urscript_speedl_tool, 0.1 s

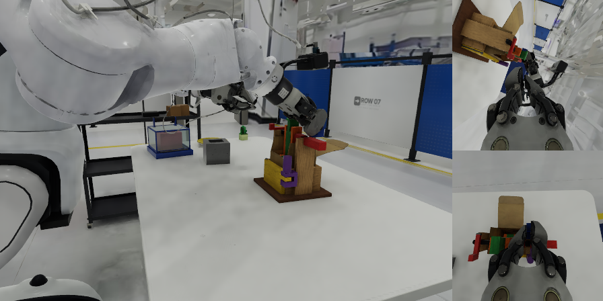R 200 102 641, 75 62 23, 30 0 -95, 8. L 66 66 760, 84 24 -48, 32 -94 10, 0. Camera 267, 0 24 97, 100 0 0

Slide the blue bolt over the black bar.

speedl(in_tool([-0.009, 0.001, -0.027, 0.00, 0.04, 0.02]), a=5) # right
rq_move(255) # right
speedl(in_tool([0.000, 0.000, 0.000, 0.00, 0.00, 0.00]), a=5) # left
rq_move(255) # left
